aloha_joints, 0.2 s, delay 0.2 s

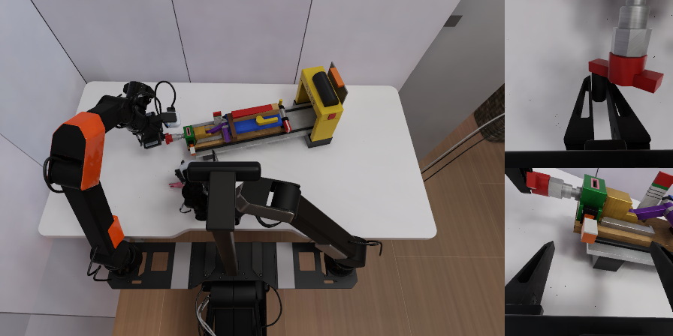R joints 75 135 -65 -57 -63 -5, 278 109 75, 97 19 -14, 22 -94 26, 96. L joints -13 106 -77 39 -6 64, 358 235 69, 28 -17 -94, -94 -25 -24, 14. Camera -178 -37 896, 46 -2 -89, -1 -100 2
[-0.220, 1.856, -1.352, 0.678, -0.110, 1.117, 0.14, 1.301, 2.360, -1.140, -0.999, -1.106, -0.085, 1.00]

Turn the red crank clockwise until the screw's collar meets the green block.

[-0.214, 1.862, -1.406, 0.731, -0.123, 1.126, 0.09, 1.301, 2.360, -1.140, -0.999, -1.106, -0.085, 1.00]
